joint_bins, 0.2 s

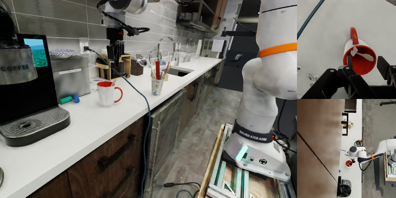R joints 24 10 -14 -102 3 114 -17, 607 121 410, -1 0 -100, -44 90 1, 46. Camera 91 629 554, 47 -78 -40, -83 -55 9

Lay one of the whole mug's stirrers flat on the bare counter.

128 133 128 123 129 137 116 132
